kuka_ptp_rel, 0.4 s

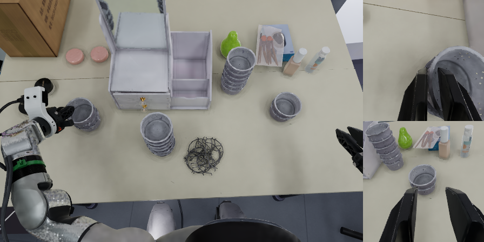R joints 10 -52 -49 -19 59 59 34, 267 -295 172, 87 32 -38, 27 -94 -19, 29. L joints -39 74 -17 49 -57 43 -42, 335 381 74, 73 -18 -66, 3 -96 29, 11. Camera 70 62 694, 37 2 -93, 5 -100 0

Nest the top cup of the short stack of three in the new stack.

R: GRIP(30.2)
L: PTP_REL {A1 -2.79, A2 4.35, A3 0.55, A4 -3.74, A5 -1.48, A6 6.45, A7 0.54}
L: GRIP(0.0)
